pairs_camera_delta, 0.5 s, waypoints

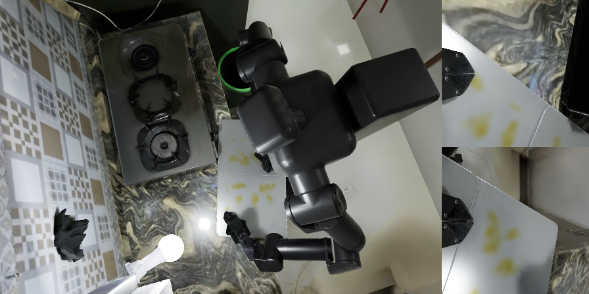R 222 107 1359, 22 83 51, -96 29 -6, 0. L 30 316 1334, -36 -33 87, 84 -51 15, 0. Camera 1394, 0 -22 -97

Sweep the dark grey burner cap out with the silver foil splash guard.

R: position x=+0 y=+0 z=+0 rotation rx=+0.0 ry=+0.0 rz=+0.0 | L: position x=+11 y=-34 z=+14 rotation rx=+2.3 ry=+0.7 rz=+0.4
